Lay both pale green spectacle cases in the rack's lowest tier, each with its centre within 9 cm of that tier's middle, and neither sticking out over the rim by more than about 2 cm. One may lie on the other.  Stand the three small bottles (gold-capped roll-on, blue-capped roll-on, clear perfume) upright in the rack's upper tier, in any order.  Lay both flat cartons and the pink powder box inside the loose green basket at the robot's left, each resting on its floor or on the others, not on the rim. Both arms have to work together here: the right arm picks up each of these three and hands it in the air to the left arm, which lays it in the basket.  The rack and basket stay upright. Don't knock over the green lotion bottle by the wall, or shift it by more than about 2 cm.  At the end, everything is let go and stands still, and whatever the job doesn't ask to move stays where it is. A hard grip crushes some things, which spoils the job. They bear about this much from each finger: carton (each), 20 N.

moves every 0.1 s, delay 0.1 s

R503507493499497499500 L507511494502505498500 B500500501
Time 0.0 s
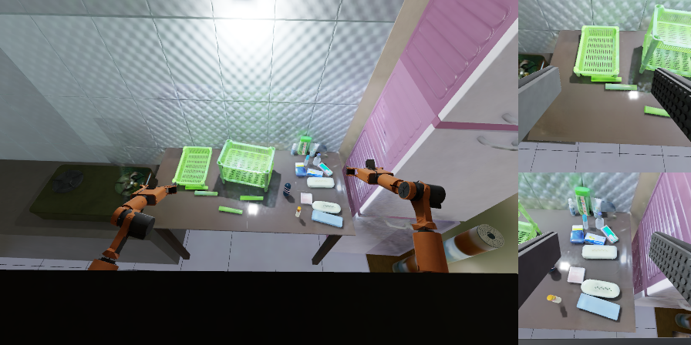C554 R601685396498567574600498504073e606645258 L402697381498566575600502501073e397648240 E500554

R508514487497493497500 L511520489505509497500
R510516485496492497500 L512525485505510497500
R512516485497493497500 L512525485505510496500
R511517485497493497500 L512524486505510496500
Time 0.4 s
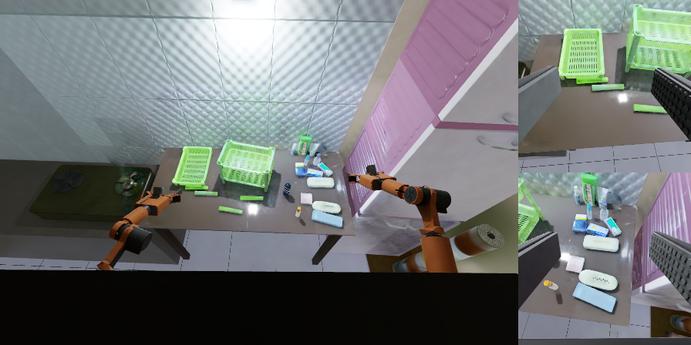C554 R602691391493570571599495515073e612644255 L409705377511560579599497488073e390647234 E500554

R510517485497493497500 L512524486505511497500
R510515485497493497500 L512525486506511496500
R511516485497492497500 L512524487506510496500
R511516485497492497500 L512524487505510497500
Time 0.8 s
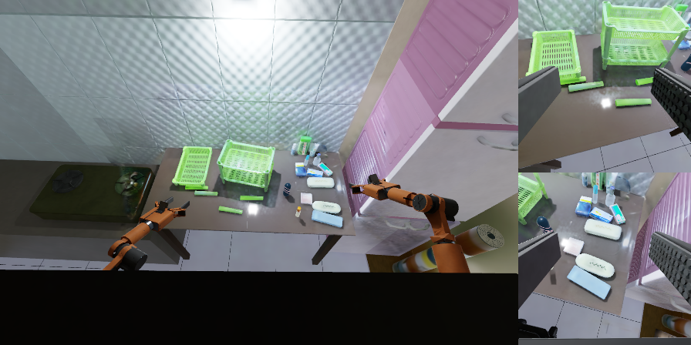C554 R605698384488574567596491527073e620643252 L416716370529552580595493471073e378644233 E500554

R511516485496493497500 L512523488505511497500
R510516485496493497500 L512523488506511496500
R510516485497493497500 L512522489506510496500
R511516485497493497500 L512522489506510496500
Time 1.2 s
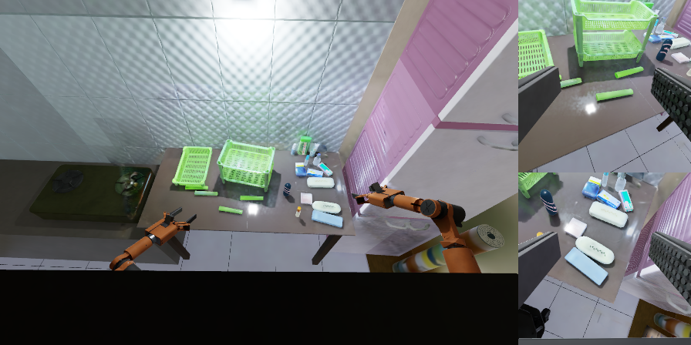C554 R608705378483578561591489540073e627641249 L424728363545544578588491454073e372641241 E500554

R510516485497492497500 L513522490506511496500
R510516485497492497500 L510516493505509497500
R511516485497493497500 L508511496504506498500
R511516485497493497500 L506512496503505498500
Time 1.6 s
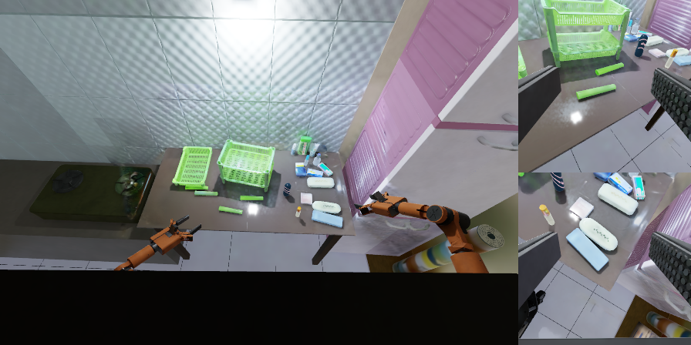C554 R611713371479581555584486552073e632639247 L429738357558536573580490441073e377642257 E500554

R510516485496493497500 L506510497503504498500
R509512488497495498500 L506506500506504496500
R508508492498496499500e514523497 L507505501508504493500e505528508
R508513490498494498500e516526497 L504511498506504495500e495533500
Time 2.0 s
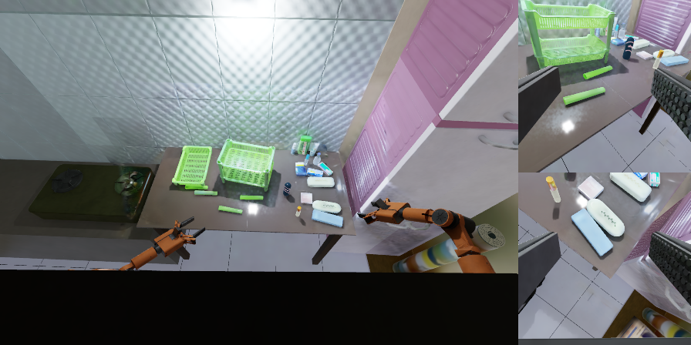C554 R609723357478585549580487559073e629644239 L430744353566530569574490433073e384647270 E500554

R510517486497493497500e517522497 L504515496504505497500e492530499
R512518485497493496500e516519497 L504514496503505498500e492527499
R510518485497492497500e514516498 L504513496502505499500e492524497
R510517486497492497500 L504513496502505499500
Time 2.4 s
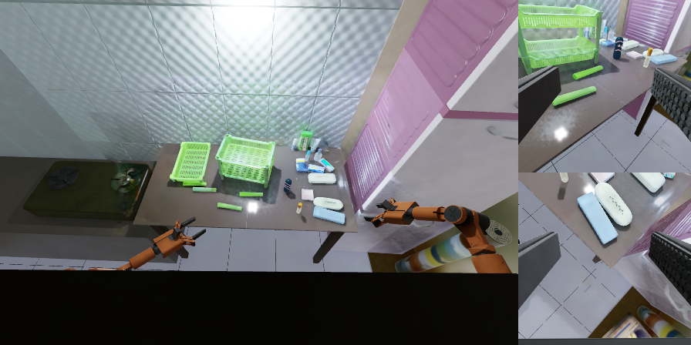C554 R617716353476587542571486569073e640637240 L438736350572525565569491428073e388643271 E500554

R511517486497493497500 L504512496502504499500
R510518486497492497500 L503513496502504499500
R510517485497492497500 L504512496502504499500
R511517485497493496500 L504512496503504499500
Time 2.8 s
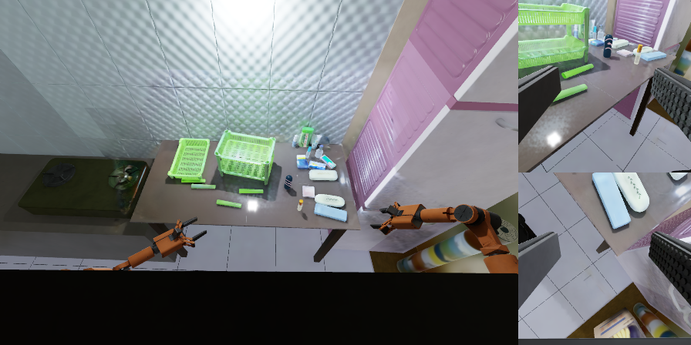C554 R621717350474590534560487579073e646636244 L441735352576522561563491423073e387644274 E500554

R510517486497493496500 L505511496503504498500
R510518486497492497500 L505512496502504498500
R510517486497492497500 L505512495503504498500
R510517486497493497500 L504512496503504498500
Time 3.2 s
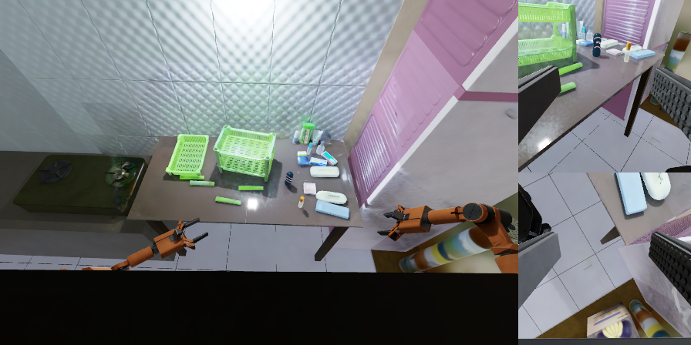C554 R622714339475593527549488587073e650632239 L443730343581518556558492419073e385643269 E500554

R510518485497493497500 L504512496502504499500
R510518485497492497500 L505511496503504499500e492521498
R510517486497492497500 L505511496503504498500e492523497
R510517486497493497500 L504512497503504498500e492524497
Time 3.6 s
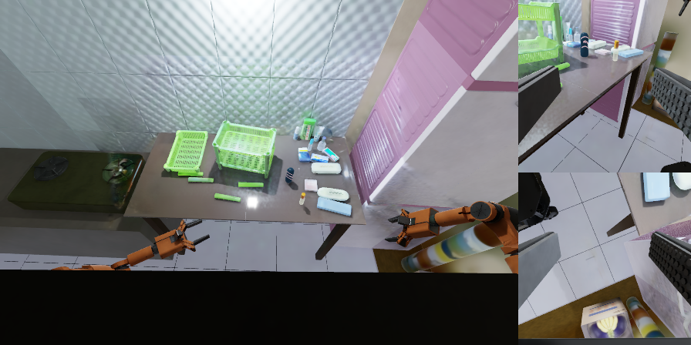C554 R624711333476595519537491593073e652628240 L445724341585515550551493414073e383641271 E500554

R510517486497493497500 L504512497503504498500e492524496
R510517486497492496500 L505512496502504498500e493523497
R510517486497492496500 L505512496503504499500e494522497
R510518486497493497500 L505512495503504498500
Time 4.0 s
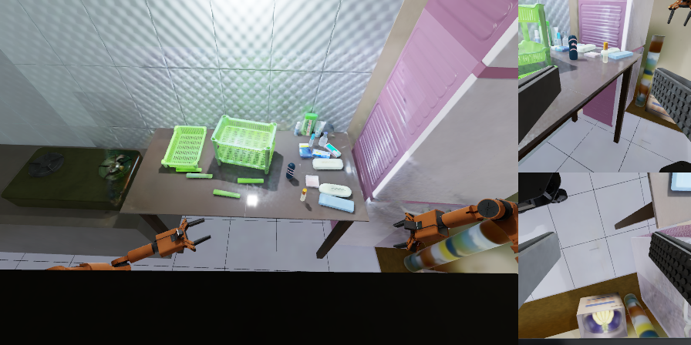C554 R630710326479597511524494597073e658626239 L452720339589510544544496410073e384642271 E500554

R510517486497493497500 L504511496502504498500
R507510493498496498500 L502507499e495513499
R507508494499497498500 L501506500502502499500e494513497
R507510492498495498500 L502506499503502499500e516509512
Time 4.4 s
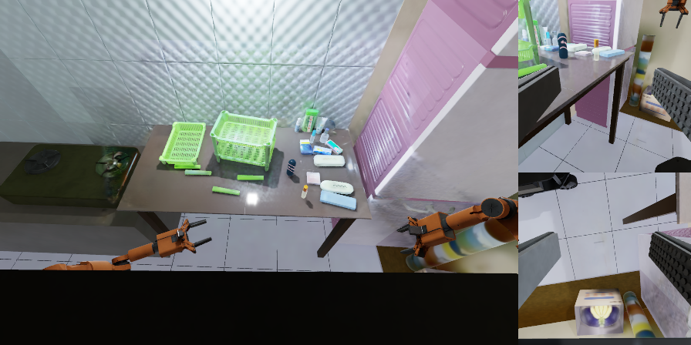C554 R632708319482598506515497599073e659624237 L453717334592507539539496408073e384641271 E500554

R507511492498495498500 L502507499502502499500e516511512
R505504496 L503501501
R505505498500499499500 L501503501
R504505497499498499500 L500503501501501499500
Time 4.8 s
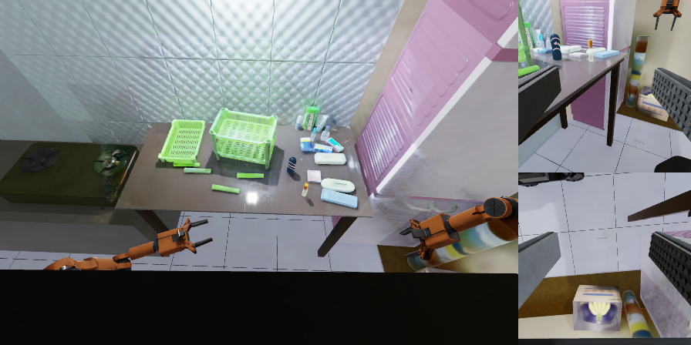C554 R634707316483599502509499600073e661621237 L455714335594506535535498406073e389640276 E500554

R504504497 L500503501
R505505497500499499500 L499505500501500500500e501504503
R504503498500498499500 L499502501
R504503498499498499500 L499502502502501499500
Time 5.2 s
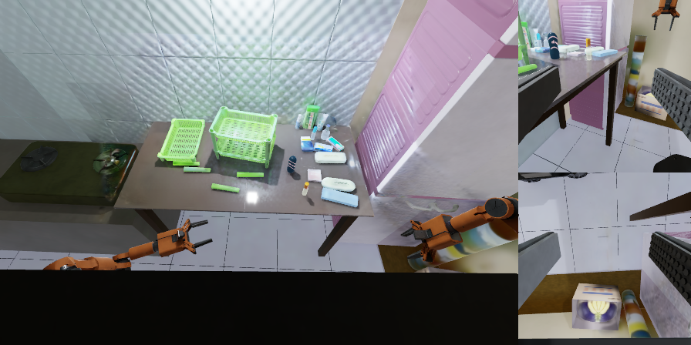C554 R632705310484599501506500600073e660620233 L453713329594505534534498406073e387639272 E500554

R504502499 L499502501
R504504499500499499500 L499503501
R503501500 L499500502
R503500501 L498500502
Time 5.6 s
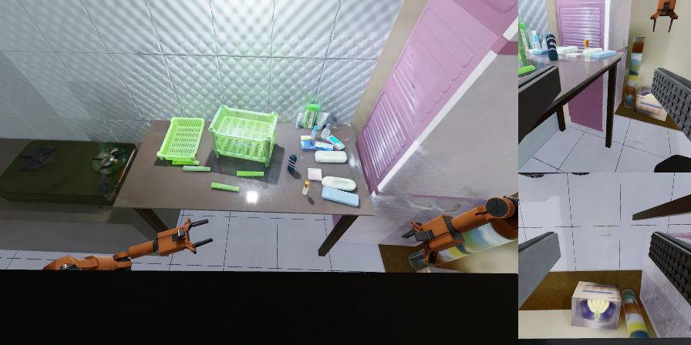C555 R635707311485599499503501600073e662621234 L456714331594504533533499405073e389641274 E500554

R502500501 L498500502
R502499501 L498500503
R503499502 L499500502
R502500502
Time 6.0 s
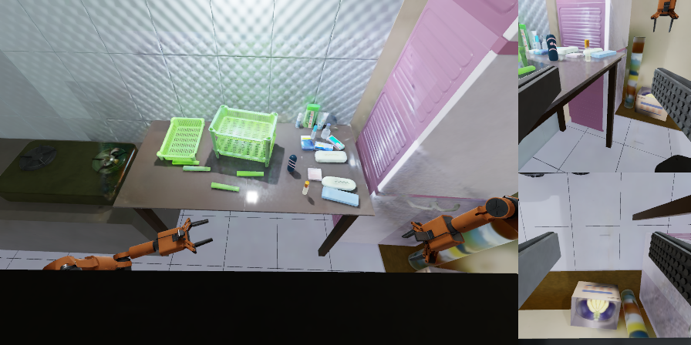C555 R635707311485599499503501600073e662621234 L456714331594504533533499406073e389641274 E500554

hold
hold
L501501499e499501499
L503503497e497502495
L505507493500500501500e494504490
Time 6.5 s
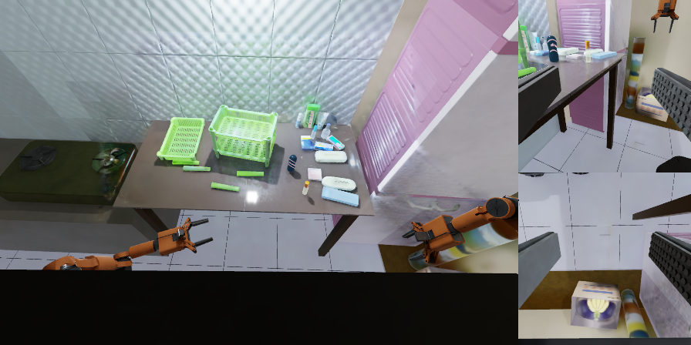C555 R635707311485599499503501600073e662621234 L456713332594503533533500406073e388641274 E500554

L507509489501501502500e490505484
L510509485e488506479
L511510482500500502500e484507472
L514509479500500503500e478507464
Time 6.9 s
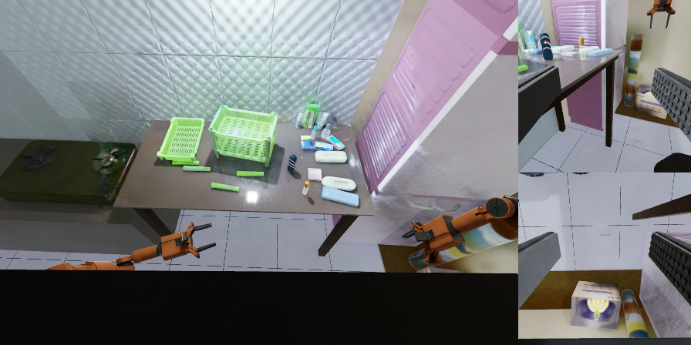C555 R635707311485599499503501600073e662621234 L460716327595505532532502405073e385642269 E500554

L515507475e481506466
L516504473500500502500e483504469
L518500471e480502467
L518496469499501502500e480500467
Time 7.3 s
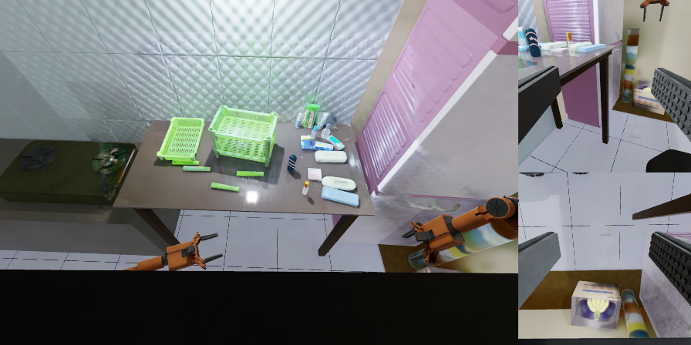C555 R635707311485599499503501600073e662621234 L467718317594508532532504405073e376644254 E500554

L519491468e479498466
L517489468499500502500e480497468
L516486470e481495469
L514483471498499500500e483494472
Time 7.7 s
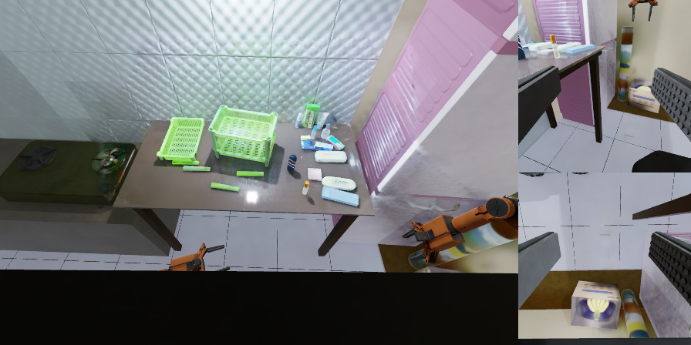C555 R635707311485599499503501600073e662621234 L475713304594510532532504405073e368643241 E500554

L513481473e484493474
L512481476498500500500e486493477
L510482479497500500500e488493480
L507485483e490494484
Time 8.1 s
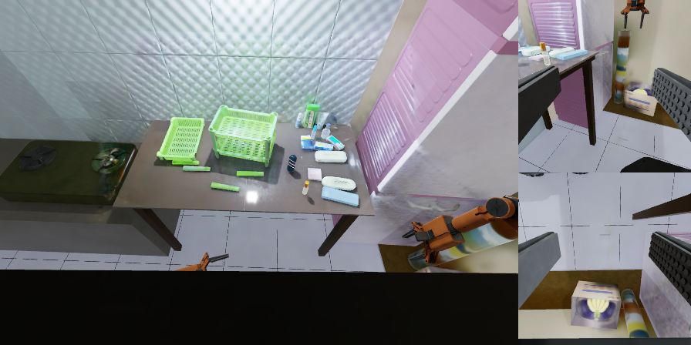C555 R635707311485599499503501600073e662621234 L481705294594511533533502406073e362641231 E500554

L505489488e492495489
L503493494e495497494
L501498497e498499497
hold
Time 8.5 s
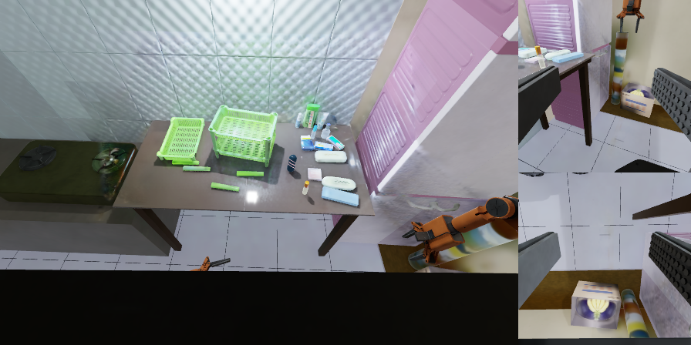C555 R635707311485599499503501600073e662621234 L482701290594511533533500406073e359639227 E500554

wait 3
B505501500
B510503501
B514504501
B518505501
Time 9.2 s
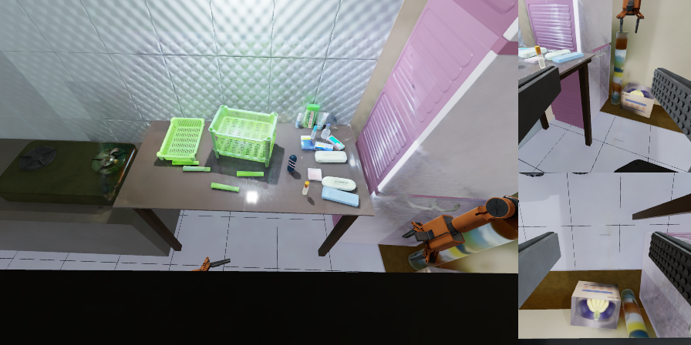C555 R635707311485599499503501600073e662621235 L482700290594511533533500406073e359639227 E500554

B519505501
B520506501
B520506501
B520506501
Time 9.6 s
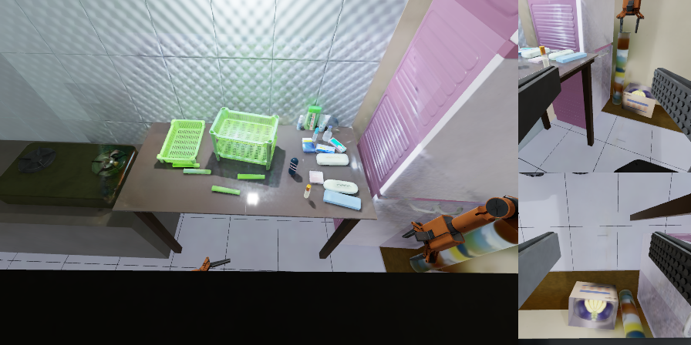C554 R634705315485599499503501600073e661619239 L481698294594511532532500405073e358637232 E500554

B520506501
B519506501
B519506501
B519506501
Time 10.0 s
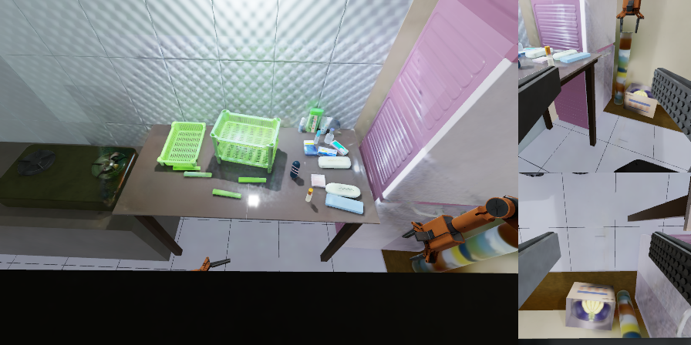C554 R636706312485599500505501600073e662620236 L483699294594511531531500405073e359638233 E500554

B520506501
B520506501
B520506502
B520506502
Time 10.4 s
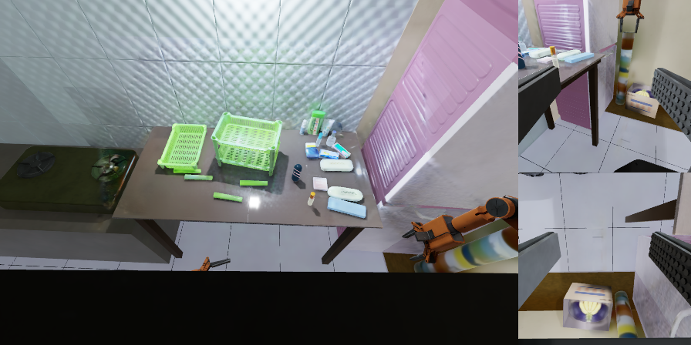C554 R632703313485599499503501600073e659617237 L479697291594511533533500406073e356635228 E500554

B519505501
B519505501
B519505501
B519506501
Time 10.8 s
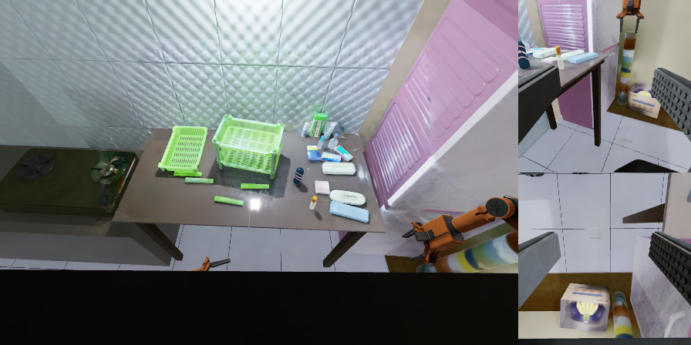C554 R632704315485599499503501600073e659619239 L479698294594511533533500406073e356636231 E500554

B520506501
B520506502
B520506501
B520506501
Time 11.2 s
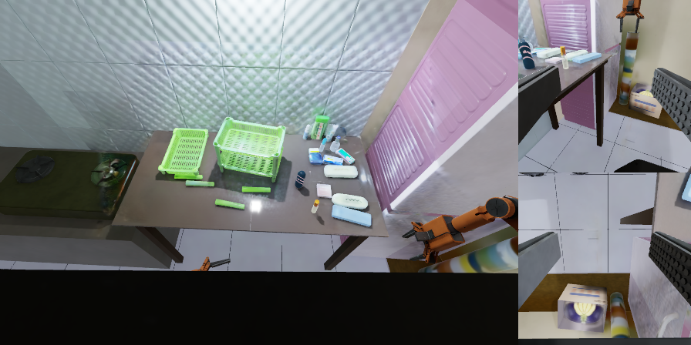C554 R637707316485599499503501600073e664621239 L484700295594511532533500405073e361639232 E500554

B520506501
B519506502
B519506501
B519506501
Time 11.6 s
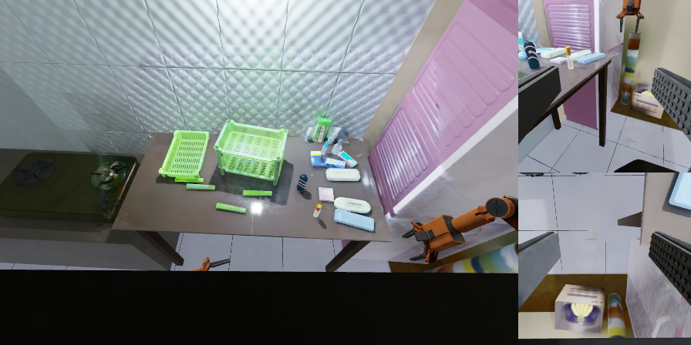C554 R633704313485599499503501600073e660618237 L480697292594511533533500406073e357636229 E500554

B520506501
B520506501
B520506502
B520506502
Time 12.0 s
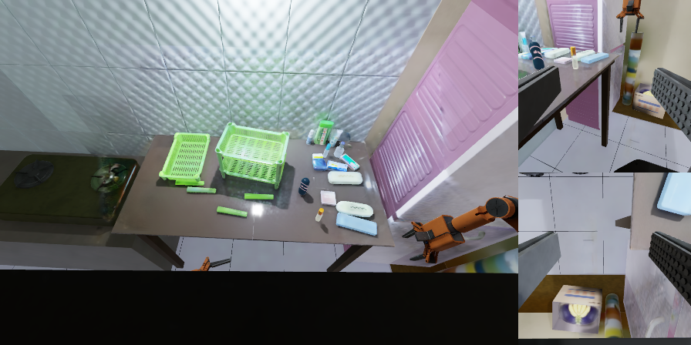C555 R637708313485599499503501600073e664622237 L484702291594511533533500406073e361640228 E500554

B519506501
B519506501
B519506501
B520505501
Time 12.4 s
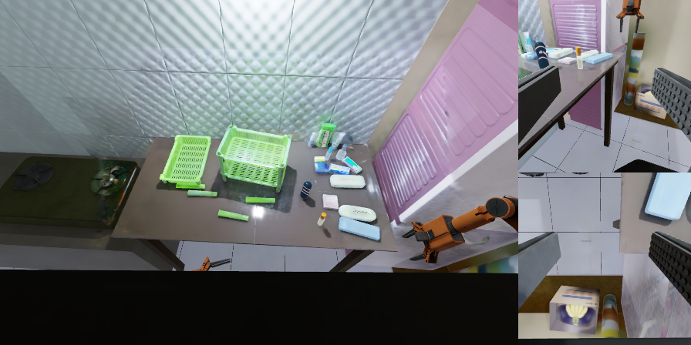C554 R634707315485599499502501600073e661622239 L481701293594511533533500406073e358639229 E500554

B520505501
B520505501
B520506501
B520506501
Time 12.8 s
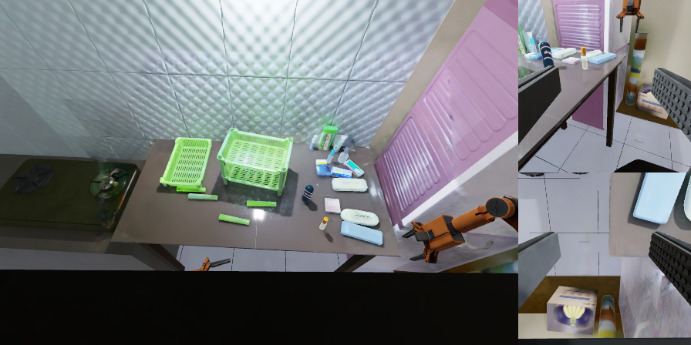C554 R635706316485599499504501600073e661620239 L482699296594511532532500405073e358638234 E500554

B519506501
B519506502
B519506502
B520506501
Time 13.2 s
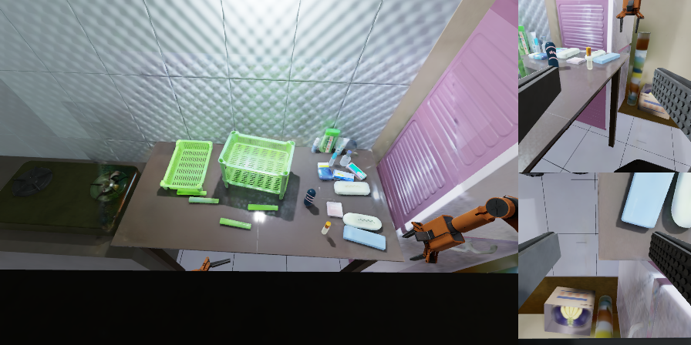C554 R636705315485599499503501600073e663619238 L483698293594511533533500406073e360637230 E500554

B520506501
B520506501
B520506501
B520506501
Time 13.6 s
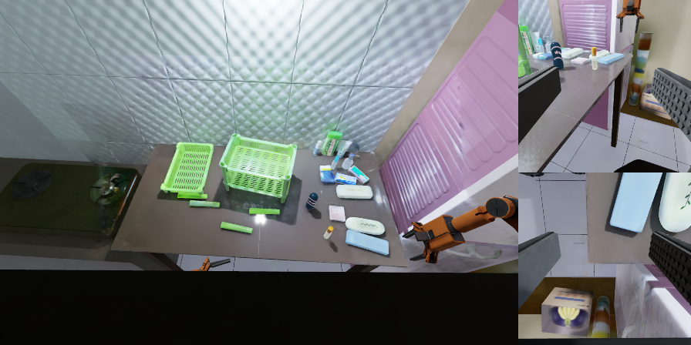C554 R634702310485599499503501600073e661616233 L482695288594511533533500406073e358634225 E500554

B519506501
B519506501
B519506501
B519505501
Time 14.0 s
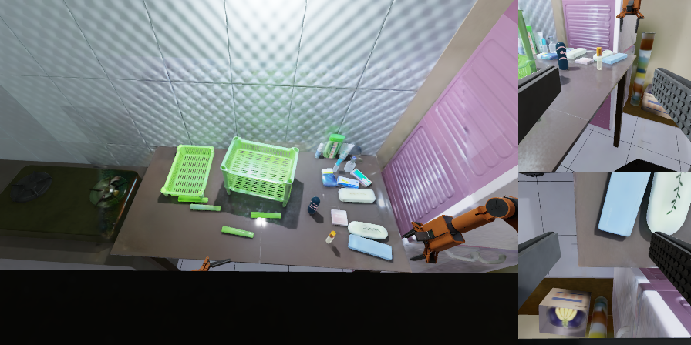C554 R635705316485599499504501600073e662619239 L483699295594511532532500405073e359637233 E500554

B520505502
B520505502
B520506501
B520506501
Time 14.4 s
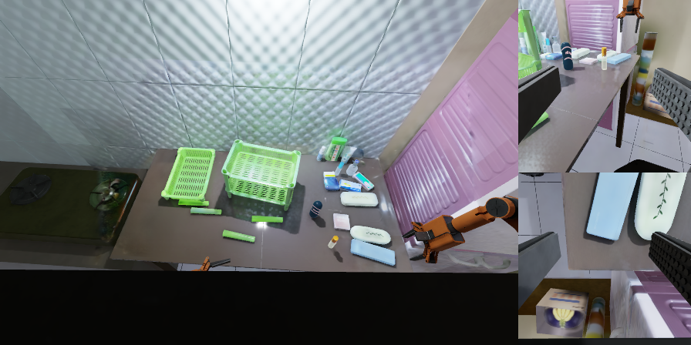C555 R634708313485599499503501600073e661622236 L482701291594511533533500406073e358640228 E500554

B520506501
B520506501
B519506501
B519506501
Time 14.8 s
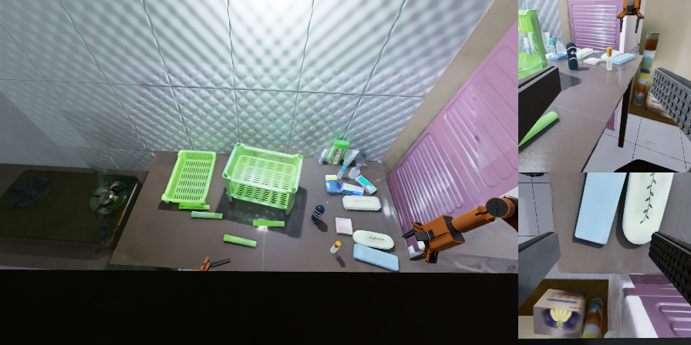C554 R637703318485599499504501600073e664617242 L485696298594511532532500405073e361635235 E500554

B519506501
B519506502
B520506502
B520506501
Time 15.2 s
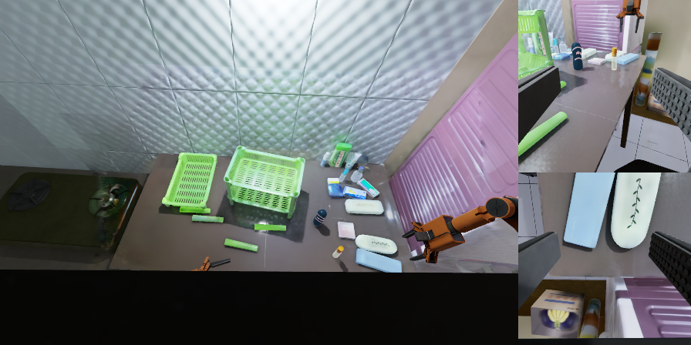C554 R636708319485599499504501600073e662622242 L483702299594511532532500405073e359640237 E500554

B520506501
B520506501
B520506501
B519505501
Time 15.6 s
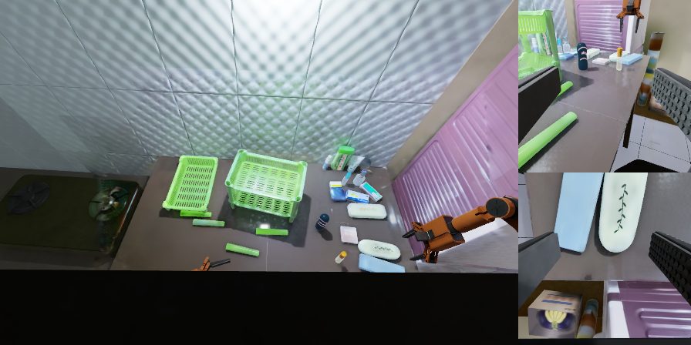C554 R636707313485599499503501600073e663621237 L483700292594511532533500405073e360639229 E500554

B519505501
B519505501
B520506501
B520506501
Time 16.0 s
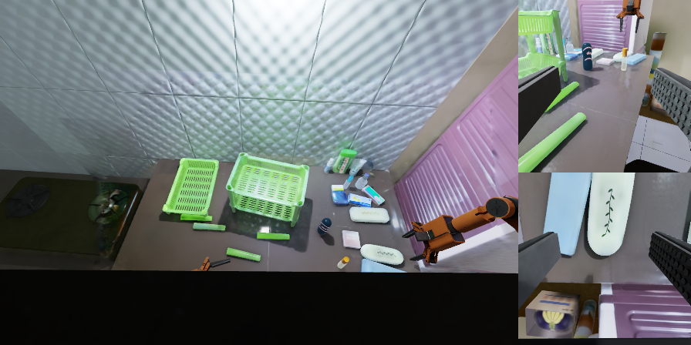C555 R633707311485599500504501600073e659621235 L480700292594511531531500405073e356639231 E500554

B520506501
B520506502
B520506502
B519506502
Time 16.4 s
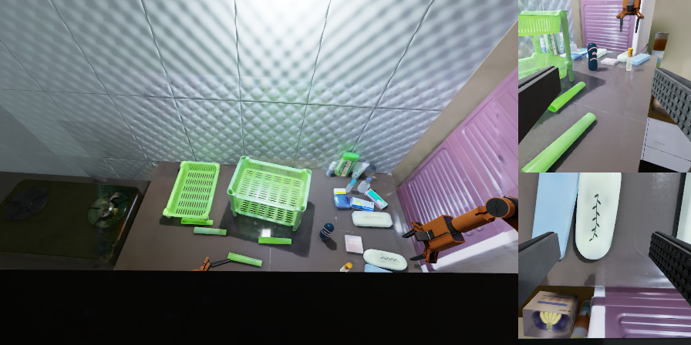C554 R636709317485599500505501600073e662624240 L483703298594511531531500405073e359642237 E500554

B519506501
B519506501
B520506501
B520506501
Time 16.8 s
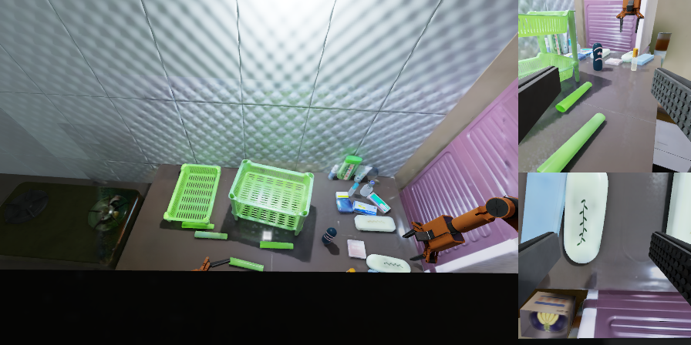C554 R633706313485599499503501600073e659620237 L480699292594511532532500405073e357638230 E500554

B520506501
B520506501
B520505501
B519505501
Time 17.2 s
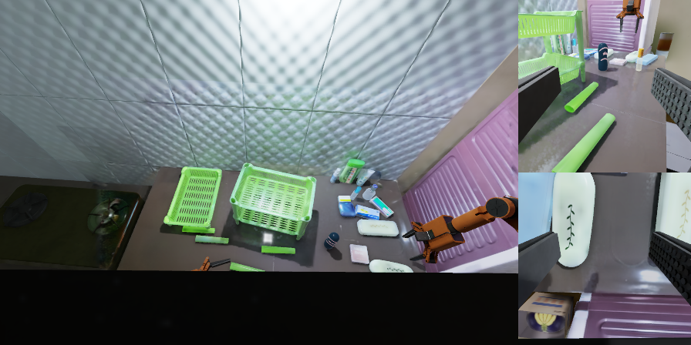C554 R636705314485599499503501600073e663619238 L483699292594511533533500406073e360637229 E500554

B519505501
B519506501
B520506501
B520506502
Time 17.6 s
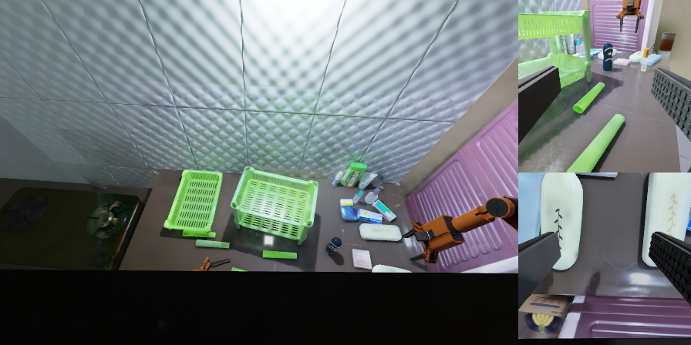C553 R637708312485599499504501600073e664622235 L484702291594511532532500405073e361640229 E500554

B515505501
B510503501
B506502500
hold
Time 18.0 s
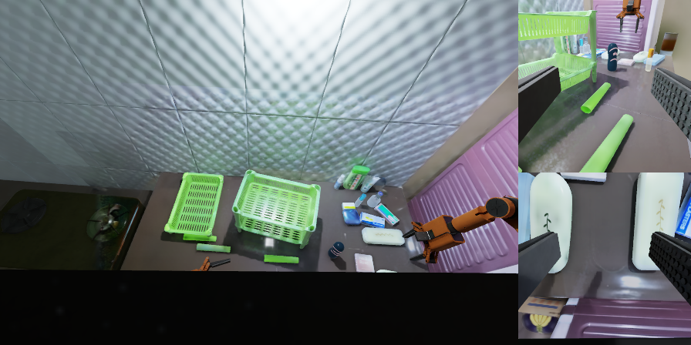C554 R636704315485599499503501600073e663619239 L483698293594511533533500406073e360636229 E500554

hold
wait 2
R506506510
R512513519
R512515523
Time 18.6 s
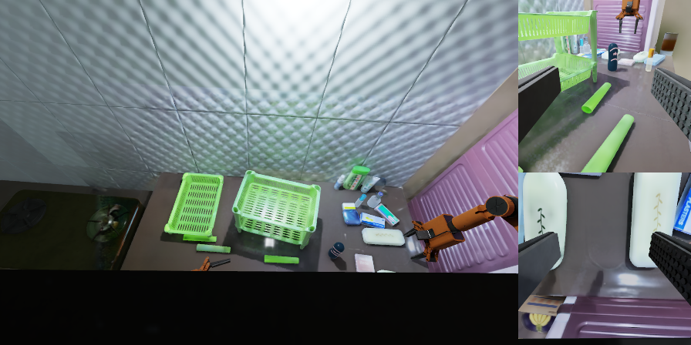C554 R642709320486599499503501600073e666622243 L487700295594511533533500406073e364639232 E500554

R512515523
R512515524
R512515524
R507509514
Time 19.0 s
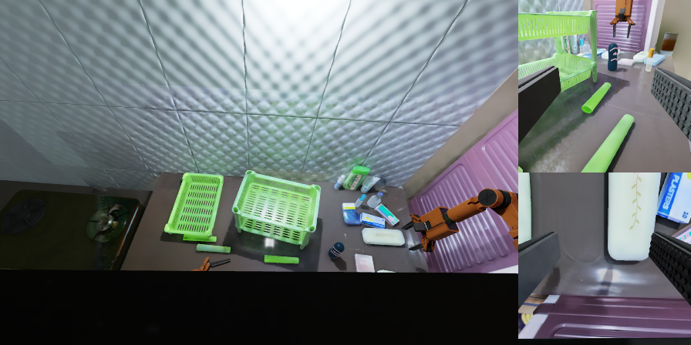C554 R648716329486599499503501600073e663624252 L487700295594511533533500406073e364639232 E500554

R505508511
R507510514
R507510514
R504506508
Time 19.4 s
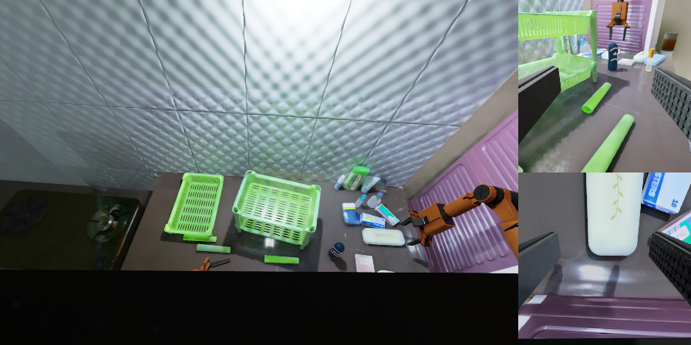C554 R651720335486599499503501600073e660625258 L487700295594511533533500406073e364639232 E500554

R500506504
R500509502
R500509501
R499508501
